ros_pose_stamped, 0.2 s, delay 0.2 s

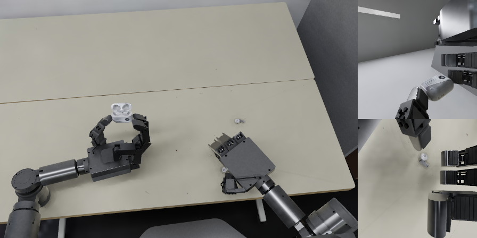R 345 -129 49, 14 8 -99, -99 4 -14, 28, tips -60 -71 133, -64 -105 128, -40 -122 128, -6 -90 63. L 452 149 190, 58 -7 81, -24 -97 9, 44, tips -57 84 127, -69 144 128, -37 150 126, -11 105 32. Camera 58 47 887, 48 -6 -88, -12 -99 0
right_pose: {position: {x: 0.3445, y: -0.1292, z: 0.0494}, orientation: {x: -0.693, y: 0.716, z: -0.021, w: 0.080}}
right_gripper: {position: 0.0280}
right_thumb: {thumb_x: -0.0598, thumb_y: -0.0713, thumb_z: 0.1327}
right_index: {index_x: -0.0642, index_y: -0.1050, index_z: 0.1285}
right_middle: {middle_x: -0.0404, middle_y: -0.1223, middle_z: 0.1277}
right_ring: {ring_x: -0.0057, ring_y: -0.0900, ring_z: 0.0634}
left_pose: {position: {x: 0.4520, y: 0.1488, z: 0.1900}, orientation: {x: 0.307, y: 0.003, z: 0.943, w: 0.129}}
left_gripper: {position: 0.0436}
left_thumb: {thumb_x: -0.0567, thumb_y: 0.0839, thumb_z: 0.1271}
left_index: {index_x: -0.0685, index_y: 0.1443, index_z: 0.1275}
left_middle: {middle_x: -0.0374, middle_y: 0.1498, middle_z: 0.1261}
left_ring: {ring_x: -0.0111, ring_y: 0.1049, ring_z: 0.0324}

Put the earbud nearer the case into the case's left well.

right_pose: {position: {x: 0.3406, y: -0.1302, z: 0.0483}, orientation: {x: -0.694, y: 0.715, z: -0.022, w: 0.080}}
right_gripper: {position: 0.0303}
right_thumb: {thumb_x: -0.0599, thumb_y: -0.0718, thumb_z: 0.1323}
right_index: {index_x: -0.0639, index_y: -0.1042, index_z: 0.1278}
right_ring: {ring_x: -0.0057, ring_y: -0.0900, ring_z: 0.0637}
left_pose: {position: {x: 0.4520, y: 0.1487, z: 0.1899}, orientation: {x: 0.307, y: 0.003, z: 0.943, w: 0.130}}
left_gripper: {position: 0.0425}
left_thumb: {thumb_x: -0.0566, thumb_y: 0.0838, thumb_z: 0.1272}
left_index: {index_x: -0.0686, index_y: 0.1446, index_z: 0.1276}
left_ring: {ring_x: -0.0112, ring_y: 0.1049, ring_z: 0.0323}
